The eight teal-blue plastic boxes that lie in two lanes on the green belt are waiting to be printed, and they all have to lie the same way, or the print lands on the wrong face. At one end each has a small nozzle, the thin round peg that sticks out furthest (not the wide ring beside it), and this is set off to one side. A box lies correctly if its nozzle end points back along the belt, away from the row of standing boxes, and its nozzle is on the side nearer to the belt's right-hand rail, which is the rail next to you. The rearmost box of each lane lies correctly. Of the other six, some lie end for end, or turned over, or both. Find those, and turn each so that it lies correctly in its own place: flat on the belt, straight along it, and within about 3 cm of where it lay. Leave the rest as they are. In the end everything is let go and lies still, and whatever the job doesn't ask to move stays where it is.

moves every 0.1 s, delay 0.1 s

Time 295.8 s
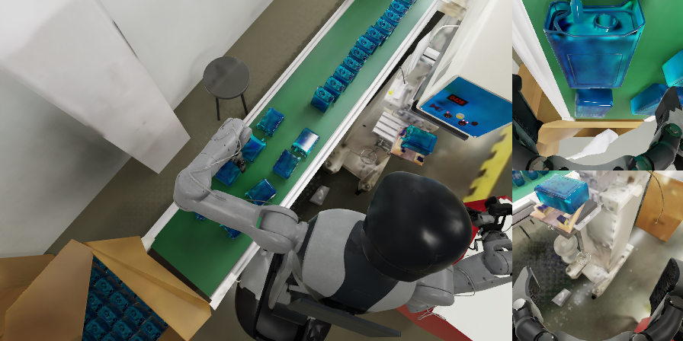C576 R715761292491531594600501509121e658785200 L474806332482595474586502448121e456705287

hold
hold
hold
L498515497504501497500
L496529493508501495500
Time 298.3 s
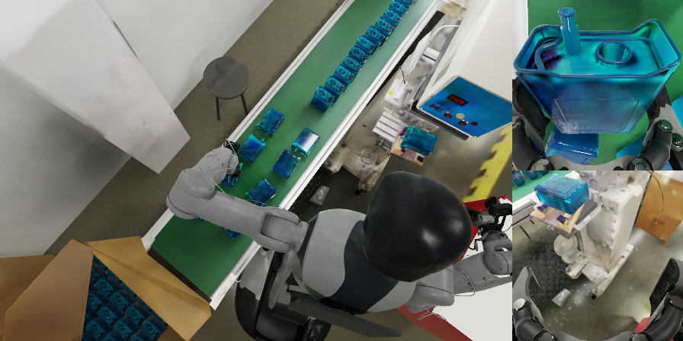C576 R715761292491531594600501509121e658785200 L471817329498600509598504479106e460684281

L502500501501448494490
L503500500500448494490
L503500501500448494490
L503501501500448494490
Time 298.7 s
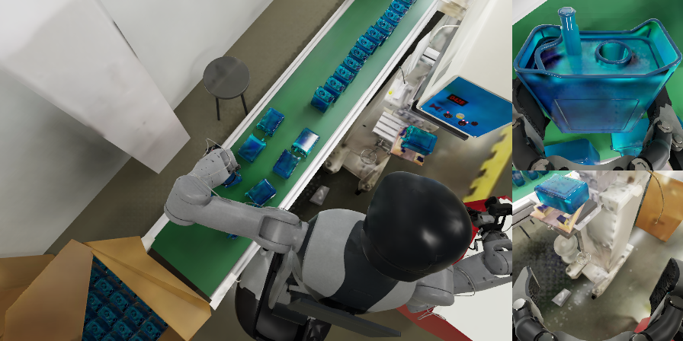C576 R715761292491531594600501509121e658785200 L471817327498600508584497554106e457687277

L503501501501448494490
L502500501501448494490
L502500500500447494490
L502500501500446495490
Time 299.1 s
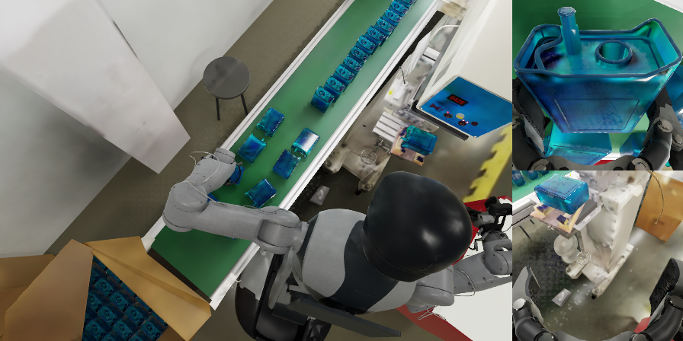C576 R715761292491531594600501509121e658785200 L472817327500600508521492597106e455690273

L502501500500445495490
L502501499500445494490
L502502499501463493490
L501503499503480493490
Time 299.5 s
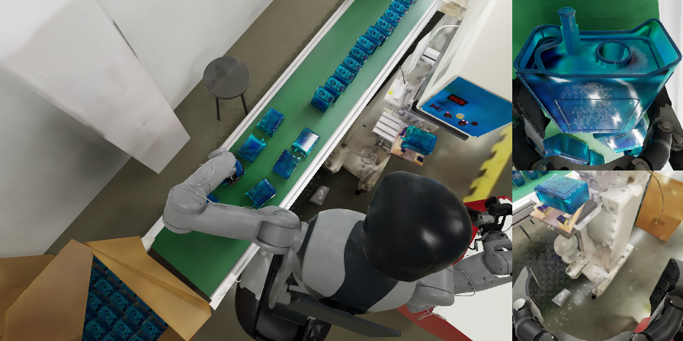C576 R715761292491531594600501509121e658785200 L474817327502600509447493584106e455691272

L498505500502483493490
L497507501500482493490
L498507502500487496490
L500506501500494498490
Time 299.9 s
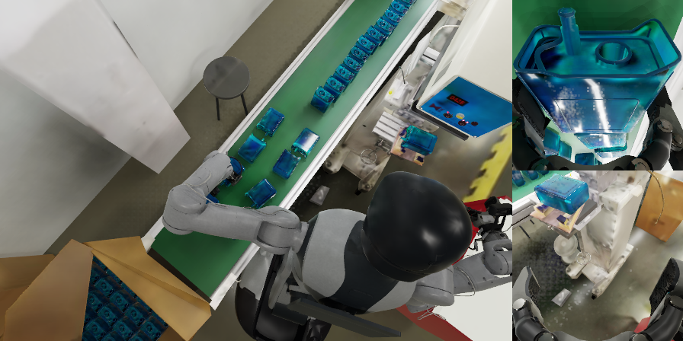C576 R715761292491531594600501509121e658785200 L474819327509599512427498568105e454691271

L501506501499496498490
L500506502499496498490
L500506501499496499490e496510497
L499505501499496499490e496510496
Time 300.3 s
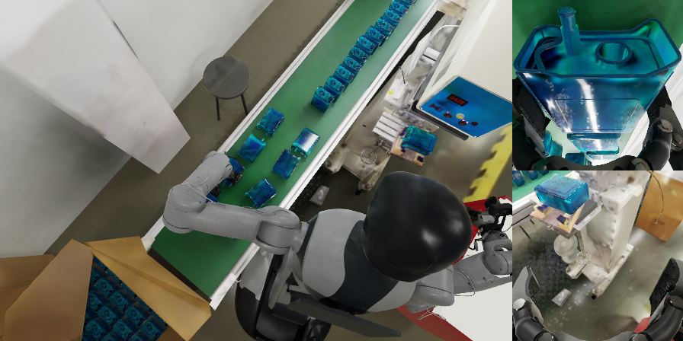C576 R715761292491531594600501509121e658785200 L474821328511599512422501563105e454693272

L501503503
L500501502
hold
hold
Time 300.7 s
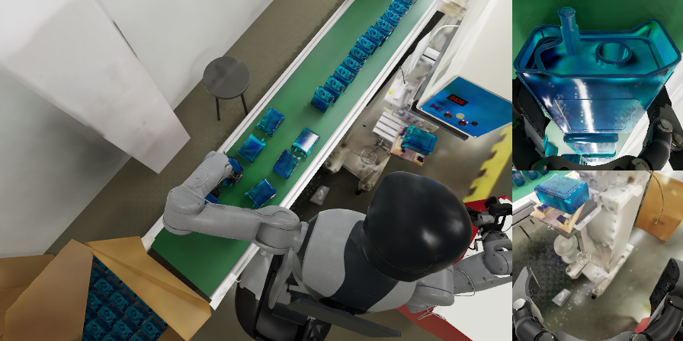C576 R715761292491531594600501509121e658785200 L475822328511599511421502561105e453695271

hold
L500502501
L500504501
L500503500501500500516
L500503500501500500516
L500503500500500500513
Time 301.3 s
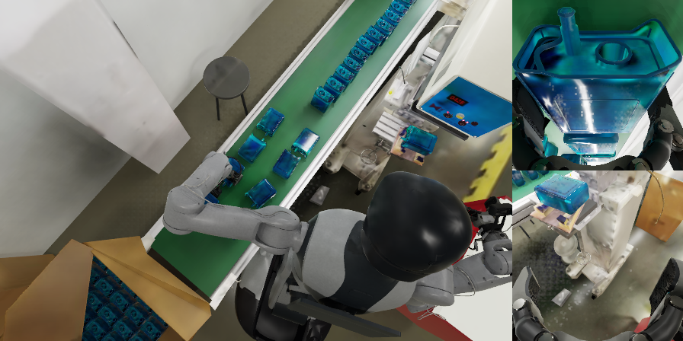C576 R715761292491531594600501509121e658785200 L475823328512599512421502561113e453696271

hold
hold
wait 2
L499492499501500499500
L499484498502500498500
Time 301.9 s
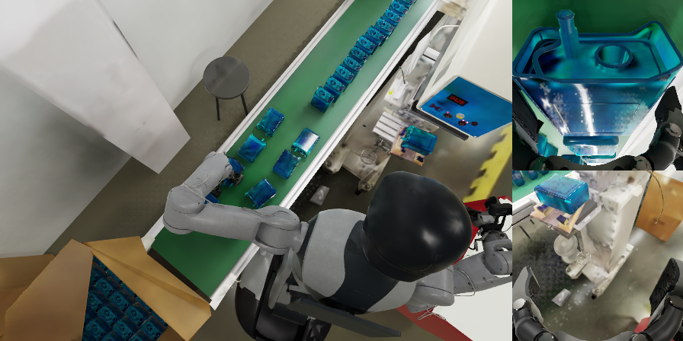C576 R715761292491531594600501509121e658785200 L475823328512599512421502561120e453695271

L496475497506500496500
L496470496509500494500
L494481496506499497500e503487478
L496494498e500499489
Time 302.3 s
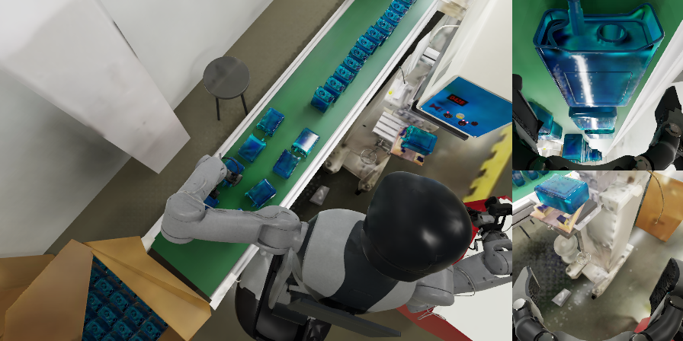C576 R715761292491531594600501509121e658785200 L474814327518596520421502561120e455688265

hold
hold
L500499501e500500500
L497497505502502502500e501499501
L493495511504505504500e501497502
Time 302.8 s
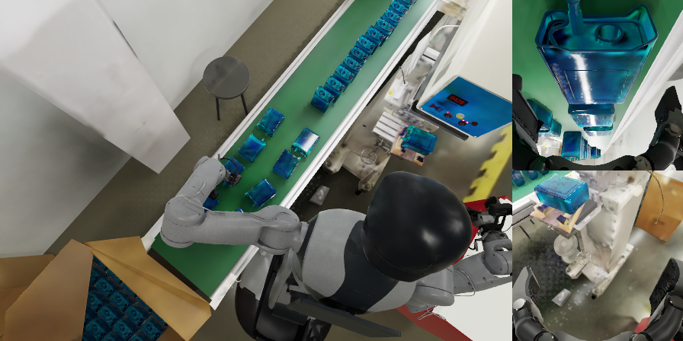C576 R715761292491531594600501509121e658785200 L474813327518596521421501561120e455687263

L490493515505507506500e502496504
L487491520507508507500e503495506
L486489525509510508500e503494507
L486486529509513510500e504494508
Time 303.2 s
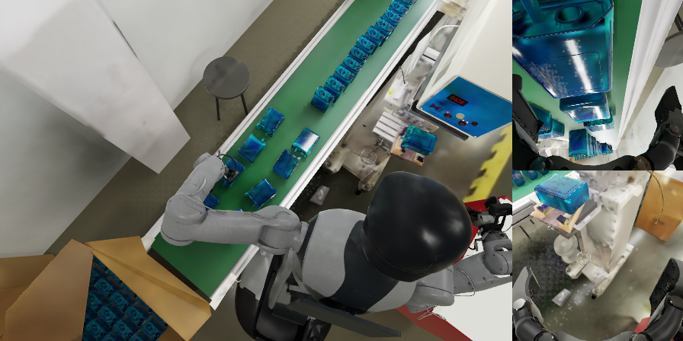C576 R715761292491531594600501509121e658785200 L470810335513595528429489569120e456686264

L488483533510516511500e504493510
L491481537512518511500e505492511
L495479537512520512500e506492512
L501478538511522512500e507492513
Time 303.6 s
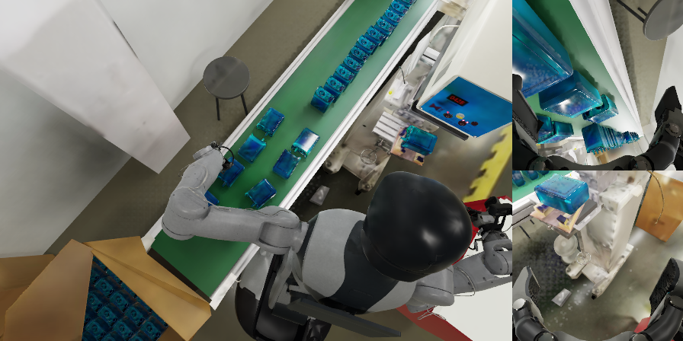C576 R715761292491531594600501509121e658785200 L466803349508591541451468581120e457683268

L508477539511524512500e507492515
L514477538511527512500e508492516
L521479534510529512500e508493517
L526482531509531512500e509494518
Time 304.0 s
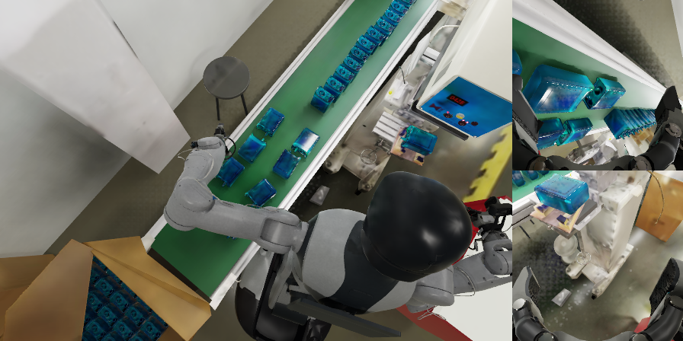C576 R715761292491531594600501509121e658785200 L470794365511585552490449585120e460680274

L532485526507532511500e509495519
L535488521506533511500e510496519
L538492515505535511500e510497520
L539498508503535511500e510498521
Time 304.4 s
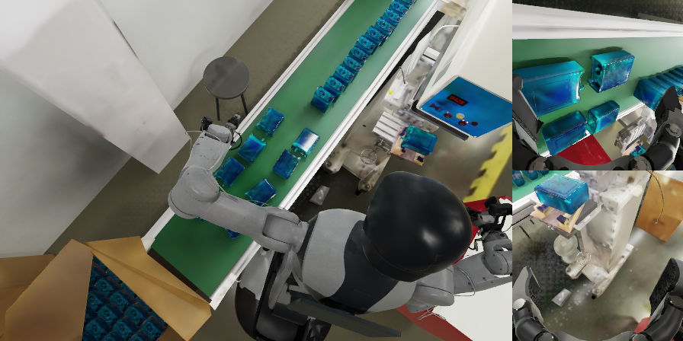C576 R715761292491531594600501509121e658785200 L484788374523582553539442572120e464678282

L538503503501534512500e510500521
L535506498499535512500e510501521
L532508494499534512500e510502521
L527512491498533512500e510503520
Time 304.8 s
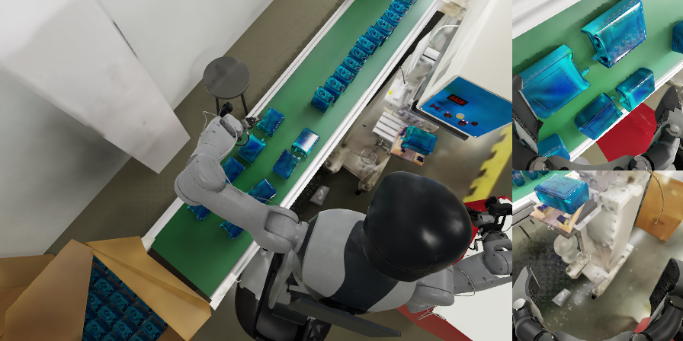C576 R715761292491531594600501509121e658785200 L499789374533586539578452540120e468679290

L523514488497532512500e510505520
L516515488496530513500e509506519
L512515488496528513500e509507518
L508514490496527512500e509507517
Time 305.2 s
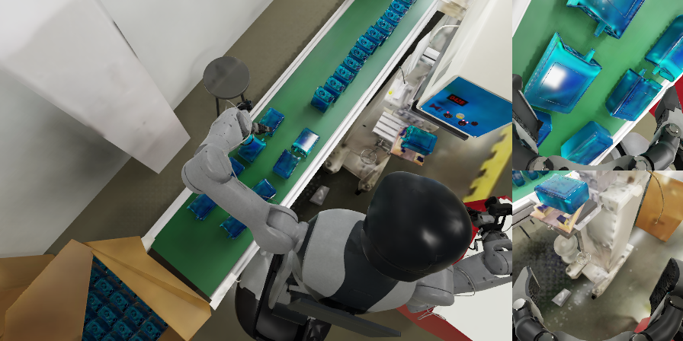C576 R715761292491531594600501509121e658785200 L507795369529594520595470501120e471681297

L504514491496525512500e508508516
L500513493497523512500e507508514
L498511494497521511500e507508513
L497510497497518510500e506507512
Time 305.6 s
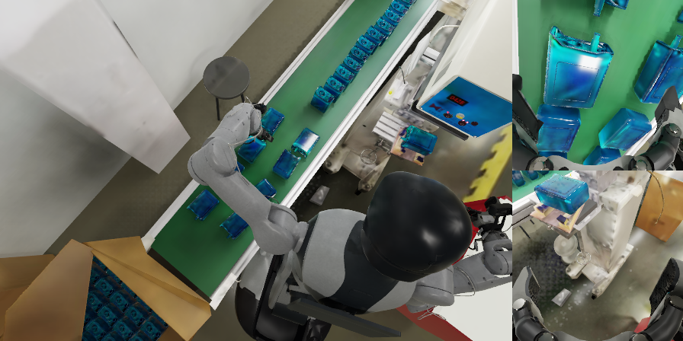C576 R715761292491531594600501509121e658785200 L507800365517598506594486468120e474684303

L496509499498516510500e506508511
L496507500499513509500e505507509
L496505500499511507500e504506507
L497504501499509505500e503505506
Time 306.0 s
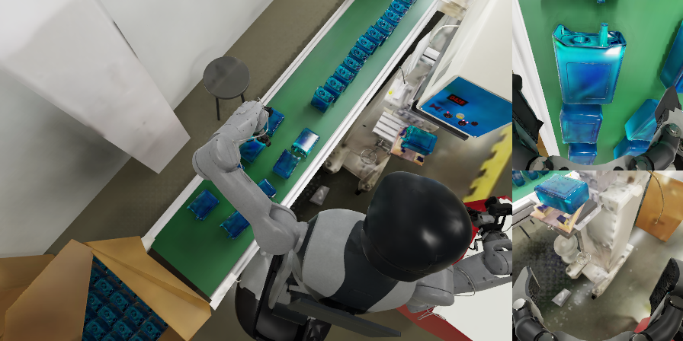C576 R715761292491531594600501509121e658785200 L504803364503600502586498448120e476686307

L497503501499506504500e503504505
L499502501499503503500e502502503
Le501501502
hold
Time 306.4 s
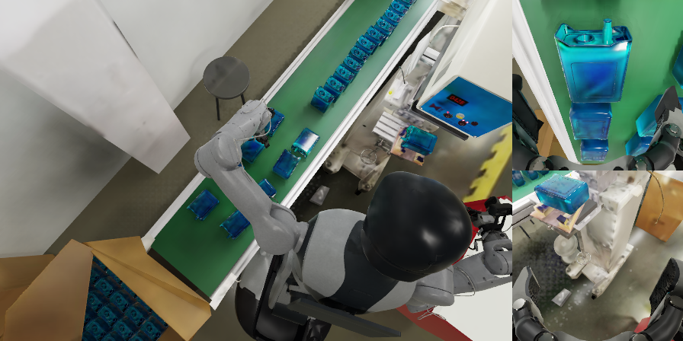C576 R715761292491531594600501509121e658785200 L503804365498600500582501442120e478688309

hold
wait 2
L498511499494500504500
L497523498489500508500
L497531496487500510500
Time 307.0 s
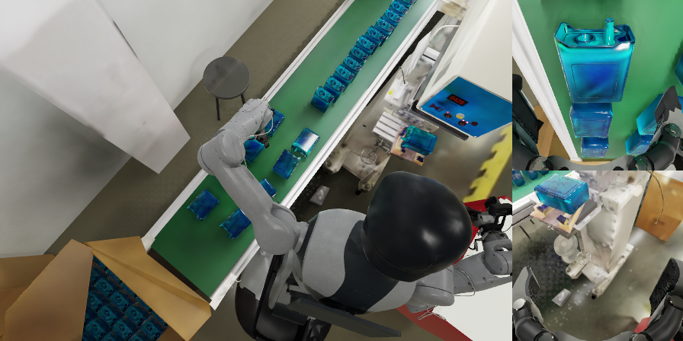C576 R715761292491531594600501509121e658785200 L502806364494600495582502442120e481689312

L496534494486499510500
L496530494490500507500
L497525494494500505500
L497517495496500502500
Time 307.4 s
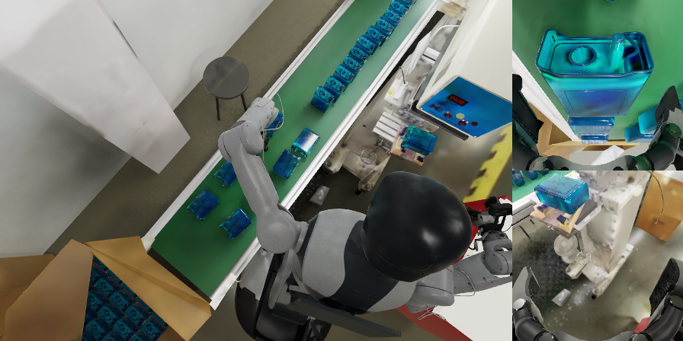C576 R715761292491531594600501509121e658785200 L500818362483596480582503442120e493697323

L499513497497500501500
L499507498499500501460
L501502498500500500460
L501500499500500499460
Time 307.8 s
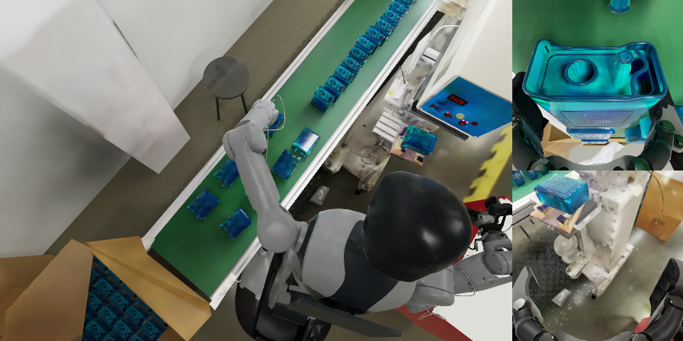C576 R715761292491531594600501509121e658785200 L499822361480595477582503442109e496701325

L501501499499500499460
L500501499499500500460
L501492499502501498490
L501483499504502497490
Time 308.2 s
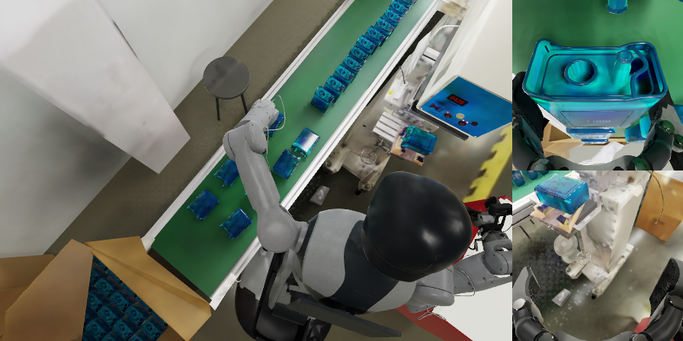C576 R715761292491531594600501509121e658785200 L500822361481595477581502442109e495700324

L502480501508505493490
L503484502512508490490
L503487500512508489490
L504488499512507488490
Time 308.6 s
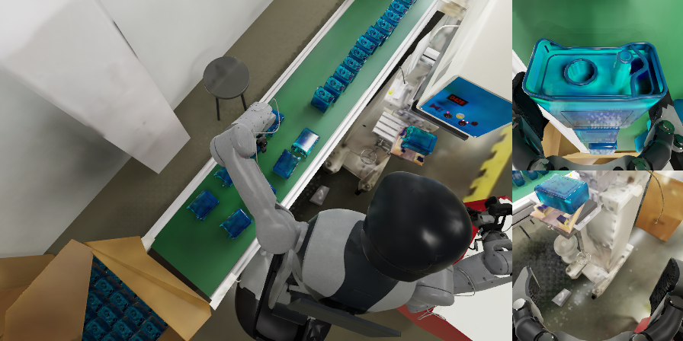C576 R715761292491531594600501509121e658785200 L501816362489599491576502435109e486693317

L504489499512508487490
L503490499511508487490
L503491499511507487490
L503492500511506486490
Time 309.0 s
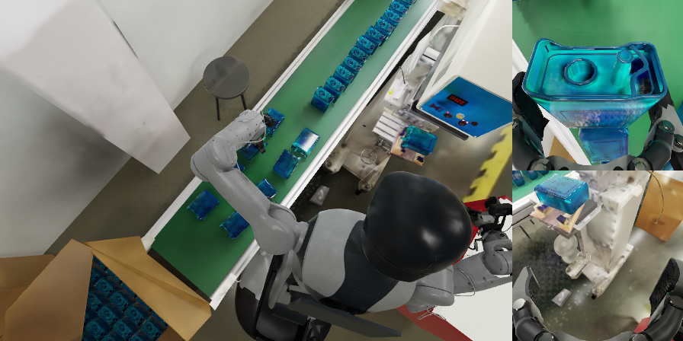C576 R715761292491531594600501509121e658785200 L503812363506599509568502426109e472692306

L504492499511506486490
L503492499511505486490
L504493499510505485490
L502493499510505484490
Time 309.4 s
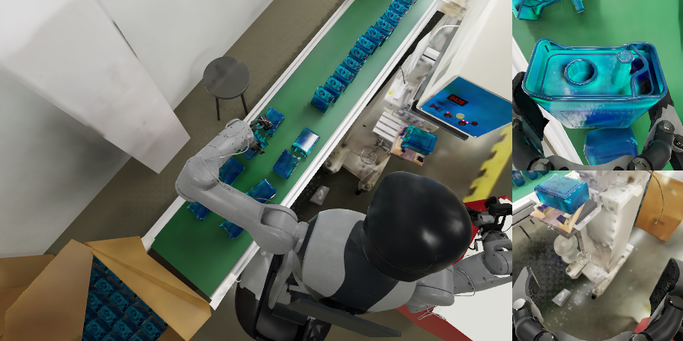C576 R715761292491531594600501509121e658785200 L504809363527594522561502421109e461696293

L501493499510504485490
L498495498510503486490
L497495498510503485490
L495496497510502485490
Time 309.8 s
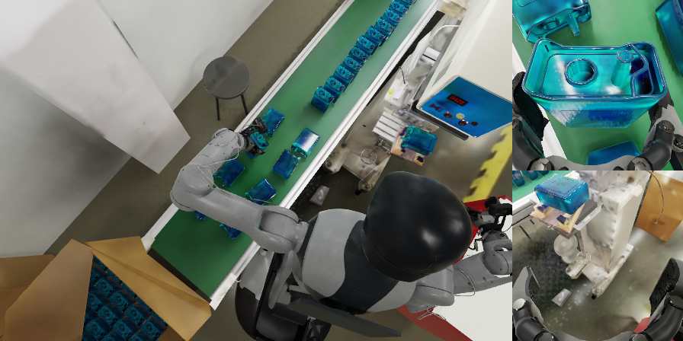C576 R715761292491531594600501509121e658785200 L507806364550580534555501417109e457697287

L495498497509500486490
L497499497509500485490
L498499497509499484490
L497500497509498485490
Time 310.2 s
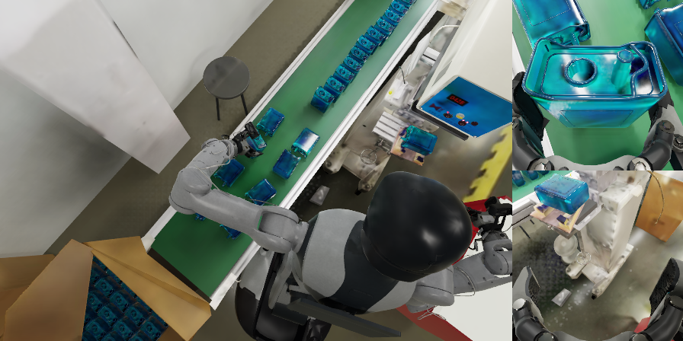C576 R715761292491531594600501509121e658785200 L507803363566561543554501416109e456700286

L497501496509498485490
L497503496509497485490
L497506497506497489490
L498508497503498493490
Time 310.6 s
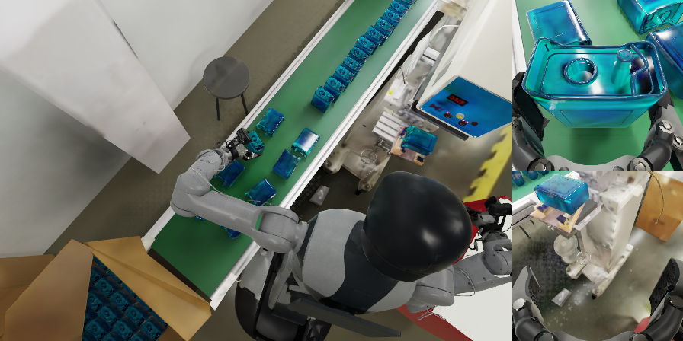C576 R715761292491531594600501509121e658785200 L507802362576539552557500418109e454709284

L499506499503498494490
L499506499503498494490
L499504499501499497490
L499502500
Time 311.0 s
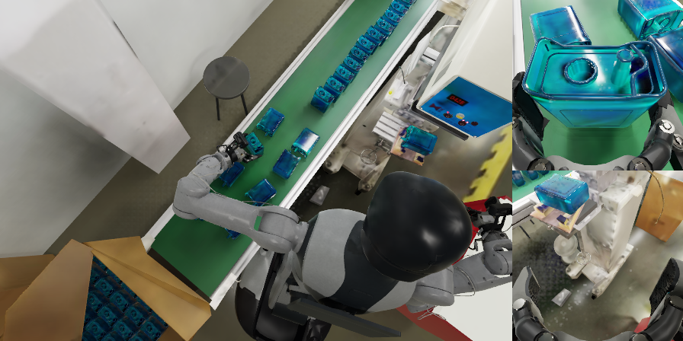C576 R715761292491531594600501509121e658785200 L506804362577531555558499419109e453716283

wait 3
L500501500
L500503500
L500502500500500500514
L500502500500500500513
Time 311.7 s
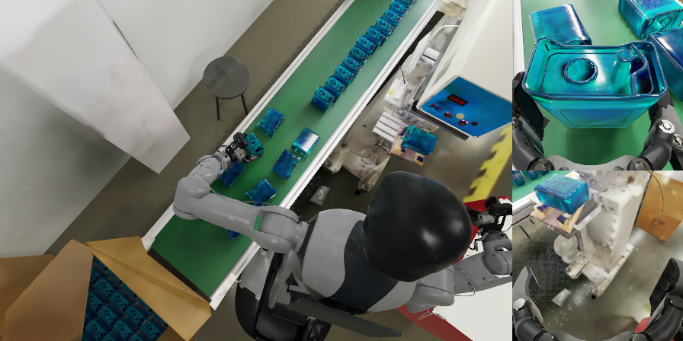C576 R715761292491531594600501509121e658785200 L506804362577530556559499419109e453717283

L500502499500500500511
hold
hold
hold
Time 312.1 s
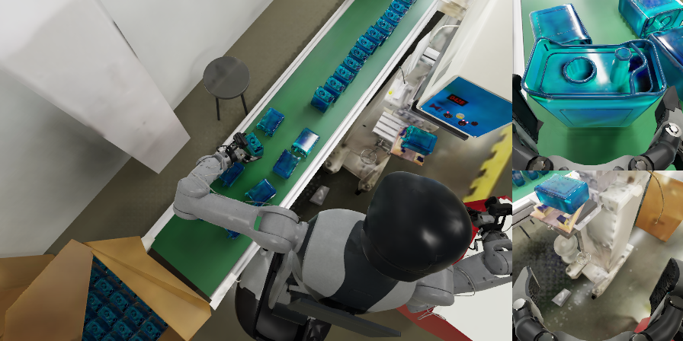C576 R715761292491531594600501509121e658785200 L506804362577530556559499419120e453716283

hold
L492497494497500504500
L484493489494500508500
L479488486492500512500
L478487484491500513500
L485485488488502513500
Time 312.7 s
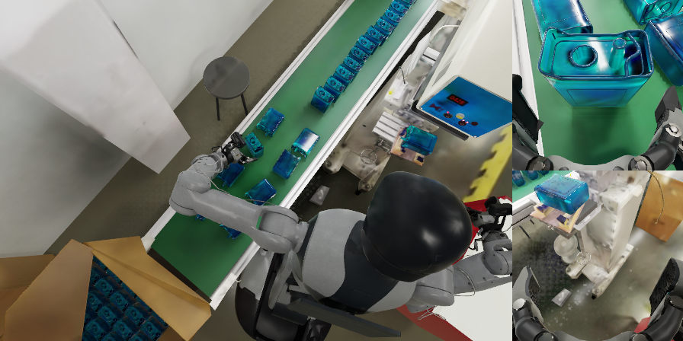C576 R715761292491531594600501509121e658785200 L500802358573544553559499419120e456703286

L492484493485503512500
L501484501487503513500
L506487505488503514500
L511489506488503513500
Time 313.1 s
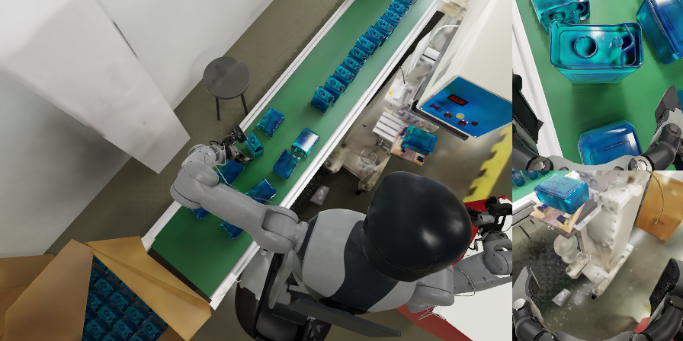C576 R715761292491531594600501509121e658785200 L496797355563566540558494419120e463686289

L512490508489503514500
L513492507489503514500
L513493507489504515500
L512496506489504515500
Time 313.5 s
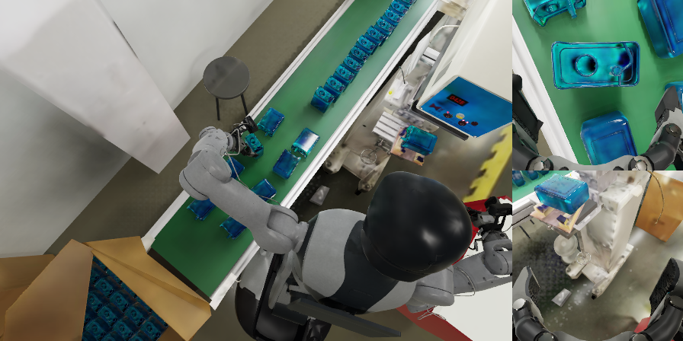C576 R715761292491531594600501509121e658785200 L500795358549584525557492418120e473676294

L513496507490503515500
L511498506490503516500
L510498506490503517500
L509499506490502517500
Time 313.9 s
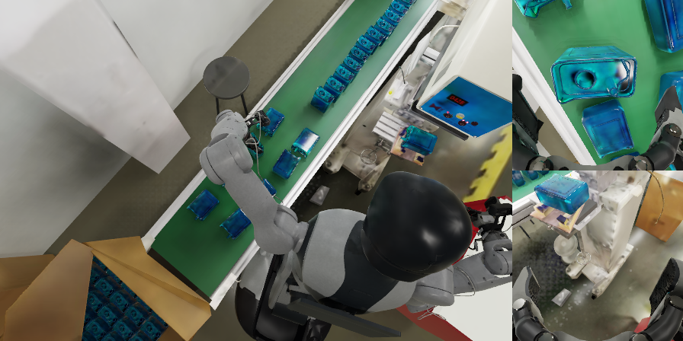C576 R715761292491531594600501509121e658785200 L503794359529595511556492418120e488670302

L510500506491503516500
L509501505491503516500
L508501504491502517500
L508502504491502517500
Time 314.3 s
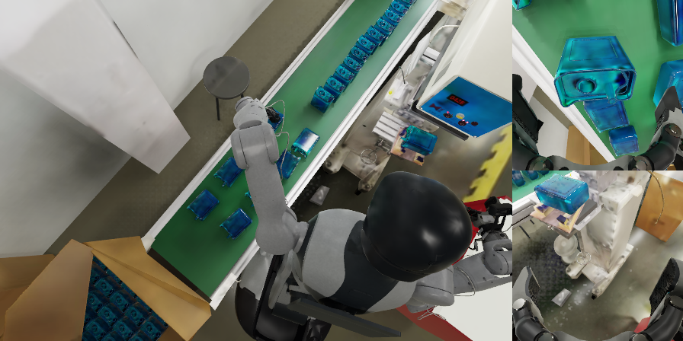C576 R715761292491531594600501509121e658785200 L505794361506600497557494418120e506669311

L507502504491502517500e536513516
L506503504491501517500e532516515
L507504504492501516500
L506505503492501516500
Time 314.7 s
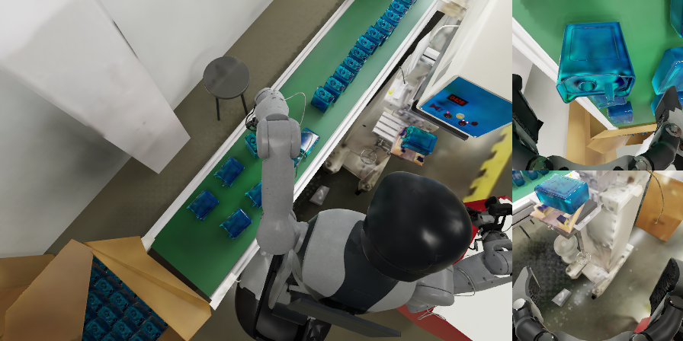C576 R715761292491531594600501509121e658785200 L506794362481597484557497418120e520674317

L504505502492501517500
L503504502495501510500
L503505501497501506500e506512506
L500504499497500507500
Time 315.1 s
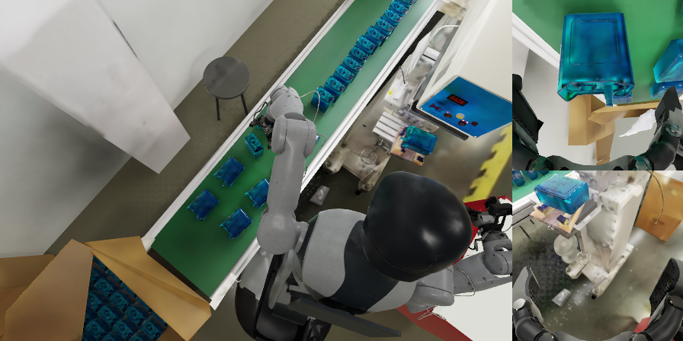C576 R715761292491531594600501509121e658785200 L506796362463590476557501418120e531682321

L502506498496499506500
L501505499496500507500
L500504500498500505500
L502503500
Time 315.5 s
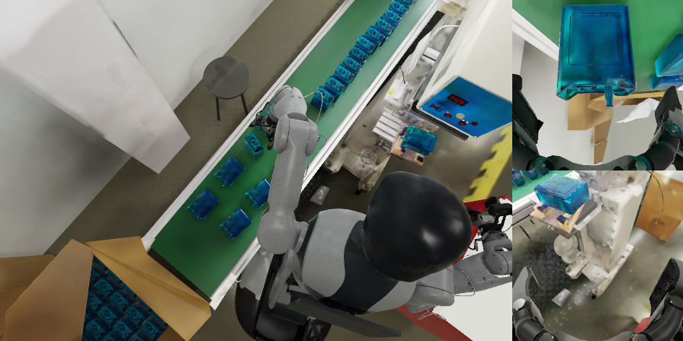C576 R715761292491531594600501509121e658785200 L506797361456585471557502418120e533686323

hold
hold
hold
L497506498496500506500
L492513496492500511500
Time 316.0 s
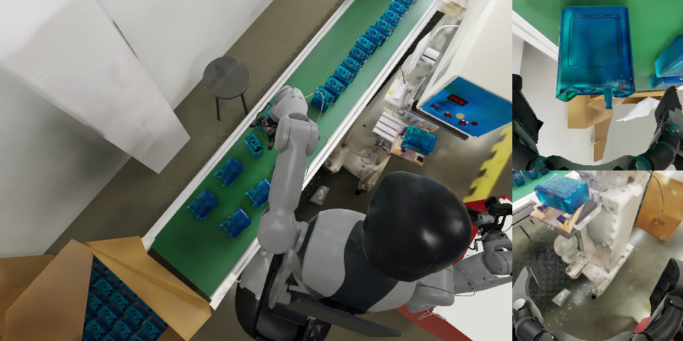C576 R715761292491531594600501509121e658785200 L505797361453583470558503418120e534689324

L491518493492501510500
L491516493494501508500
L493511495497500505500
L494509496
